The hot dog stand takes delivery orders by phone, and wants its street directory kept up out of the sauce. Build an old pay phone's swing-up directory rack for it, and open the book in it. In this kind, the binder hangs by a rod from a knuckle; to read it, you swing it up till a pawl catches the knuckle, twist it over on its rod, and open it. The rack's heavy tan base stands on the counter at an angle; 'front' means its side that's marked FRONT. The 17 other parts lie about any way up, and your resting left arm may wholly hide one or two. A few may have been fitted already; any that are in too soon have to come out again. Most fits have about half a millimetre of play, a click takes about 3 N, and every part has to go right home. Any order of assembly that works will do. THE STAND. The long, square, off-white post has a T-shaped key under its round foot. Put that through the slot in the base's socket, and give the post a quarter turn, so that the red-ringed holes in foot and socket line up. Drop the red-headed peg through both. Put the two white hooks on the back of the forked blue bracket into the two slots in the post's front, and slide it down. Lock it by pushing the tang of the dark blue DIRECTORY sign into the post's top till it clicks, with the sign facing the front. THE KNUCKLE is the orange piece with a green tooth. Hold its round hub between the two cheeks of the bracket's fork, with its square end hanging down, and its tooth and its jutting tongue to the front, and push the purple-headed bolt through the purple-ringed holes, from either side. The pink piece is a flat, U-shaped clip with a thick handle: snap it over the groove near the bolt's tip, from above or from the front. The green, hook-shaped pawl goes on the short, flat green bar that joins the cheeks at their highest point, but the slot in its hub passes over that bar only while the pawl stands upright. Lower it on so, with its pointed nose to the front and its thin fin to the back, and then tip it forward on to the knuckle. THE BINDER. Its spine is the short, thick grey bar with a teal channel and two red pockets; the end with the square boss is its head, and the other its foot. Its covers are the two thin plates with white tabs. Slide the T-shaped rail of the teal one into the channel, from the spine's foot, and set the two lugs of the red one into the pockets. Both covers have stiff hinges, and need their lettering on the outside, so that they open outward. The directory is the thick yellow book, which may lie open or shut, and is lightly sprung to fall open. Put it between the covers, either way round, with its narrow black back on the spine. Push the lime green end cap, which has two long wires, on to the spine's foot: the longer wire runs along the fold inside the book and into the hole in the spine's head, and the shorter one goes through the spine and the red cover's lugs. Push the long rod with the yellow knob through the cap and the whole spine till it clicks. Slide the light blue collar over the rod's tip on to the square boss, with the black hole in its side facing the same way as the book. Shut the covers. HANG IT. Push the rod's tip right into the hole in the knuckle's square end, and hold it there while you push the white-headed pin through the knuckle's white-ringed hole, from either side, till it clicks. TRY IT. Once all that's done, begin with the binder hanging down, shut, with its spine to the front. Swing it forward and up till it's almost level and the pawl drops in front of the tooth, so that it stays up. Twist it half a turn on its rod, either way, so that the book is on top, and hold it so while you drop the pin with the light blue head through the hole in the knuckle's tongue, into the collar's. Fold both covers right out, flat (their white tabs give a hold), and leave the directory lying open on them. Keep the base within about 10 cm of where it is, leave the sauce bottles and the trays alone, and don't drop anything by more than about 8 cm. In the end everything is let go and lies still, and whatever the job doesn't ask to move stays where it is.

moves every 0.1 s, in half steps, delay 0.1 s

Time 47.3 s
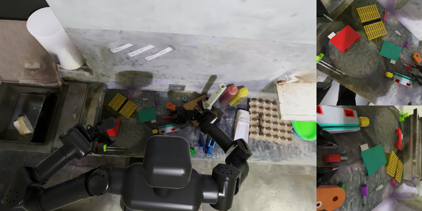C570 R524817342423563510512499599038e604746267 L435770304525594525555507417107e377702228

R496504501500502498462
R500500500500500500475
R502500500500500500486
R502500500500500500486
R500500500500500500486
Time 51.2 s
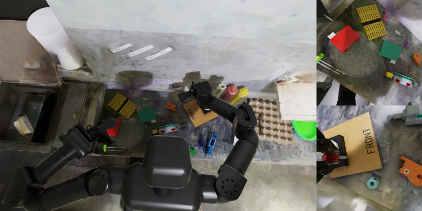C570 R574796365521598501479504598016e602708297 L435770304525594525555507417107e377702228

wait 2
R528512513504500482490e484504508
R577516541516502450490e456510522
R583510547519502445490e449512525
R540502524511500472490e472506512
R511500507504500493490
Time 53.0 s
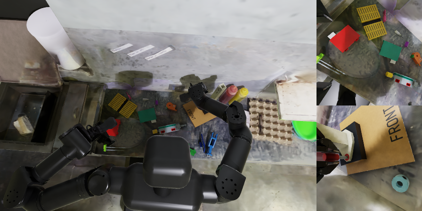C570 R587800372546588510480499598016e595710300 L435770304525594525555507417107e377702228

R498510500
R498506500
R498504500
hold
hold
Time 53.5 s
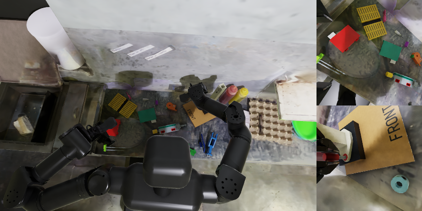C570 R587801372546588510480499598016e595711300 L435770304525594525555507417107e377702228

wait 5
R499502498
R497504497499500504490
R497508497
R499512498
R499512498
R499516498
R499518498
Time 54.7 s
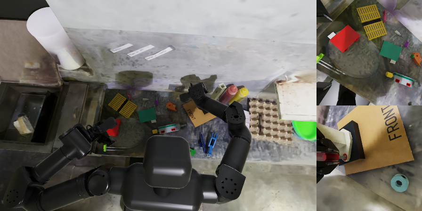C570 R587802372544589510481499598016e595711300 L435770304525594525555507417107e377702228

R499516498
hold
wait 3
R499504498
R499508498
R500508498
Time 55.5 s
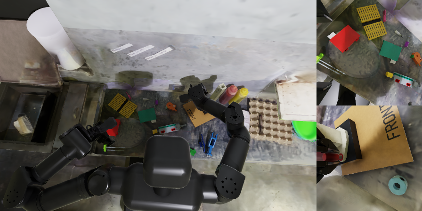C570 R587805372544589510480499598016e594713300 L435770304525594525555507417107e377702228

R500508498
R500510498
R500510498
R500506498498500500514
R500502498498500500512
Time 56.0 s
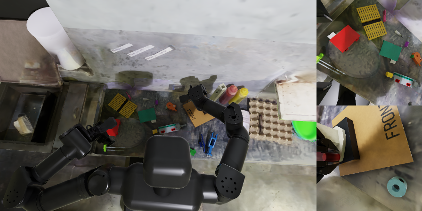C570 R587807372544589510480499598016e593714300 L435770304525594525555507417107e377702228

R500500498500502500510
R503502495
R505502495
R505502497
R505502497
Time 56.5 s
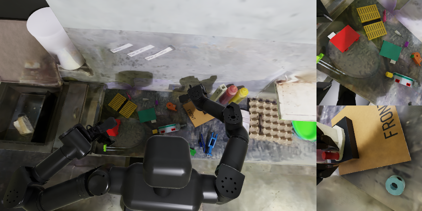C570 R586807372544589510480499598025e593714300 L435770304525594525555507417107e377702228

R505502497
R505502497
R505502497
R505502497
R505502497
R505502497
R505502497
R505502497
R505502497
R505502497
R505502497
R505502497
R505502497
R497484497e504492501
R481454493e509474504
R478444497e511468505
R484462506e505480503
R492486508
R496494507
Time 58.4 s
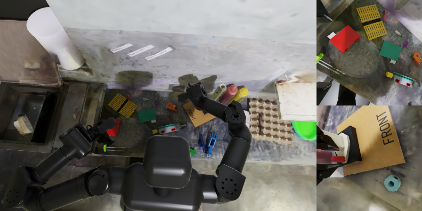C570 R583800370544589508481500598026e595710300 L435770304525594525555507417107e377702228

R496494507
R496494507
R496494507
R496496507
R497498505
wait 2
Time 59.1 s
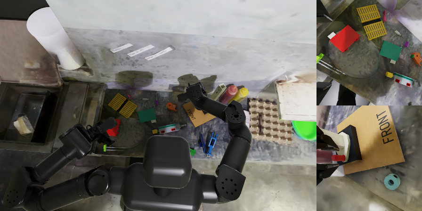C570 R583799371544589509481499598026e595710300 L435770304525594525555507417107e377702228

hold
R499498496498498501500e504496499
R494498480488492505500e515488495
R488498454476484513500e531478491
R483494432469480519500e545468484
R477484414466474523500e553462478
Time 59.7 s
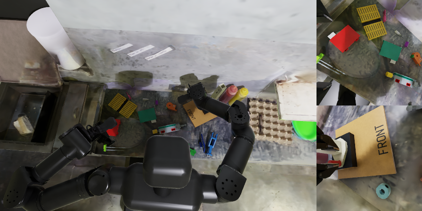C570 R580799364537593502472509596026e599707299 L435770304525594525555507417107e377702228

R471472398463470526500e558458471
R467462387462468530500e557458467
R468452385464468530500e556460464
R471448390469470527500e548464462
R472450403475472527500e541470465
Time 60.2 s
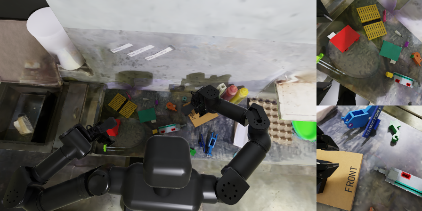C570 R571790337516596478443527577026e612697292 L435770304525594525555507417107e377702228

R479458423481478520500e532478471
R489474452489488512500e519488482
R494490480495494505500e508494492
R499498494
hold
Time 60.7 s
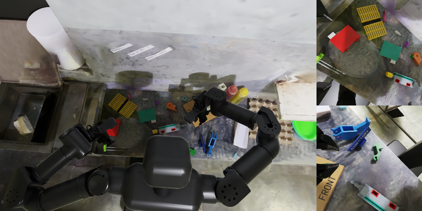C570 R567783324507594468430528565026e618693286 L435770304525594525555507417107e377702228

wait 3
R502504499e503502497
R505510495499498504500e503506495
R508520492498494510500e506514491
R515528489495492511500e509520490
R519536482493490513500e509526488
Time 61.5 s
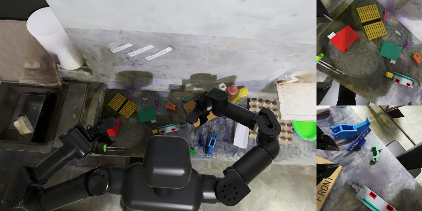C570 R568786322504594467426526562026e619695285 L435770304525594525555507417107e377702228

R523540475492490517500e510530484
R528546468491488519500e513532480
R533546458489488520500e513534479
R537546449489488520500e512534476
R540544444489488520500e512534474
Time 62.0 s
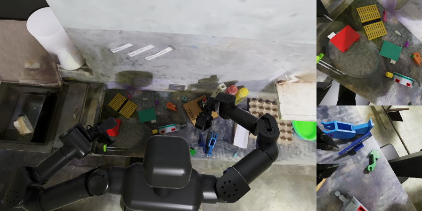C570 R575795314493591459415517551026e621702281 L435770304525594525555507417107e377702228

R542538436487488521500e512532474
R543534432487490521500e510530474
R545528431488492518500e511526472
R541522432488492516500e510524474
R536516437488494516500e508520477
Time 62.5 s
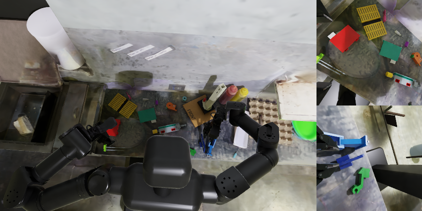C570 R585803298482584448408505540026e624709275 L435770304525594525555507417107e377702228

R532512446491496512500e507516481
R524508459494496509500e506510485
R514504475495498505500e502506492
R504502491e501504496
hold
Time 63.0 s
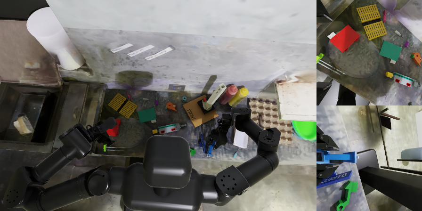C570 R591805287477579442407500536026e625712272 L435770304525594525555507417107e377702228

hold
hold
hold
R498508493500500500509
R495518486500500500509
R493524480500500500507
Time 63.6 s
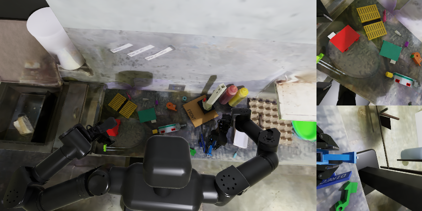C570 R591806287477579442407500536031e625713271 L435770304525594525555507417107e377702228

R495514486
R495512486
R495518486
R494522482
R494522484
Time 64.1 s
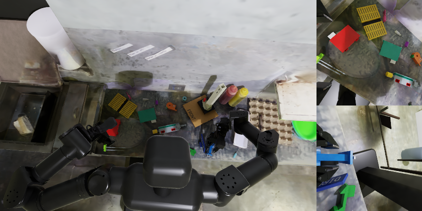C570 R589811283477579442407500536035e625715270 L435770304525594525555507417107e377702228

R494512490500500500465
R497504495500500500465
R498500500500500500477
R500500500500500500487
R500500500500500500487
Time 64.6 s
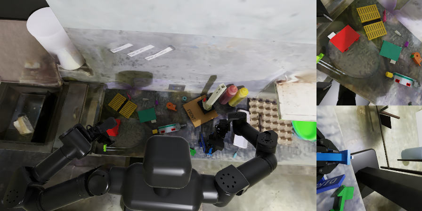C570 R589813281477579442407500536014e625715270 L435770304525594525555507417107e377702228

R500500500500500500487
R500488500
R500476500
R500470502
R500470502
R500470500
R500470500
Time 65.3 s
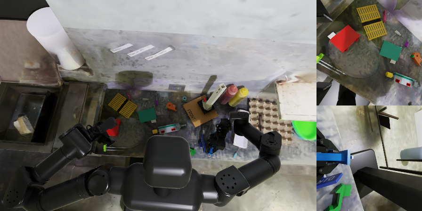C570 R589807281477578442407500536014e628712267 L435770304525594525555507417107e377702228

R500470502
R500470502
R500470502
R500470502
R500470502
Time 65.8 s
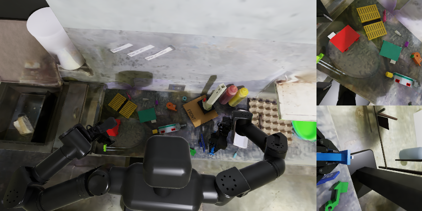C570 R589800281477578442407500536014e630709265 L435770304525594525555507417107e377702228

R500472500
R500484500
R500494502
hold
hold
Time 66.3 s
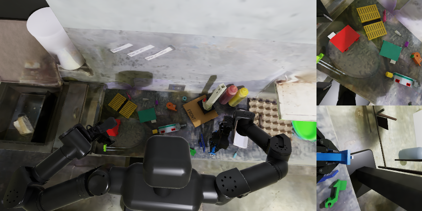C570 R589795281477579442407500536014e631706263 L435770304525594525555507417107e377702228

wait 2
L500500498497500497500e500498498
L502498490492496492500e501496496
L502494484483492484500e499492494
L505488479477490476500e499488494
L508476477472486471500e500484492
L513458479470482462500e500482490
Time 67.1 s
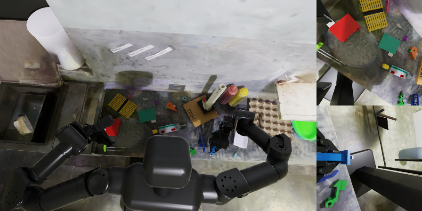C570 R589795281477579442407500536014e631706263 L437768299538592512558487419107e377700228

L517436488470480454500e501478488
L517414498473480448500e501476486
L518388512479480443500e501476486
L515368524483480440500e503474488
L507350532490482440500e503474488
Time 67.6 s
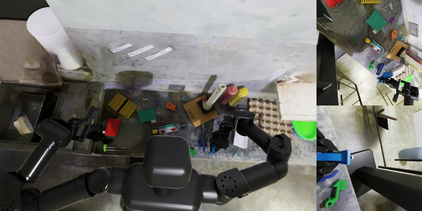C570 R589795281477579442407500536014e631706263 L445745297576565499550441436107e377694226

L495338536494482441500e503474488
L485334537499484442500e503474488
L477340536505486446500e503476488
L471354528507488452500e504480491
L469374519509492461500e504484491
